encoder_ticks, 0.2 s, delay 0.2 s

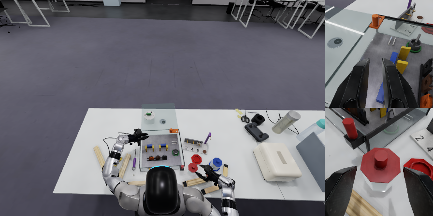R joints 49 -52 -37 -22 40 10 61, 171 -236 110, 58 63 -51, 73 -68 -1, 49. L joints -50 51 -35 23 -45 18 -56, 382 85 162, 37 -85 -38, -92 -40 -1, 13. Camera -108 13 1027, 65 -3 -76, -3 -100 2
2602,1454,1628,1796,2506,2166,2741,49,1474,2626,1652,2307,1532,2258,1414,13

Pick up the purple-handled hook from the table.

2600,1450,1617,1806,2514,2166,2752,50,1474,2626,1652,2307,1532,2258,1414,12
